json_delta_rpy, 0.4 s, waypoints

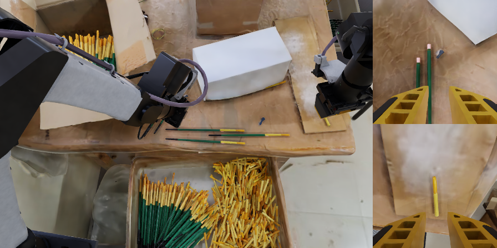R 393 -253 40, -7 -1 -100, 35 -94 -2, 22. L 372 122 41, 49 -9 -87, -38 -92 -11, 22. Camera 58 5 651, 39 12 -91, 14 -99 -7

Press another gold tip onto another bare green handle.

{"right": {"position": {"x": -0.9, "y": -0.4, "z": -0.8}, "rotation": {"roll": 0.0, "pitch": 0.3, "yaw": 0.2}}, "left": {"position": {"x": 0.5, "y": 3.8, "z": -1.2}, "rotation": {"roll": 1.0, "pitch": 0.3, "yaw": 0.3}, "grip": 0.24}}
